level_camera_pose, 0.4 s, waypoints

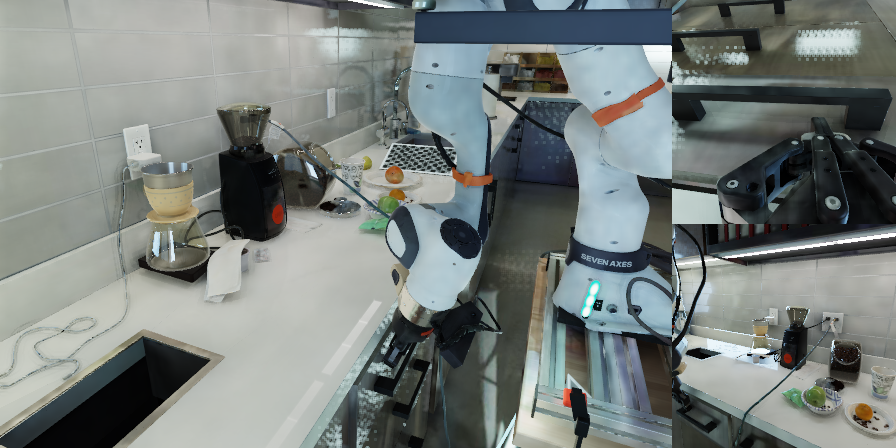R 107 585 756, -24 91 33, -49 18 -85, 1. Camera 491, 0 36 93, 100 0 0
R527646439476591533451518415001

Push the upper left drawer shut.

R521646443476591534451519415000
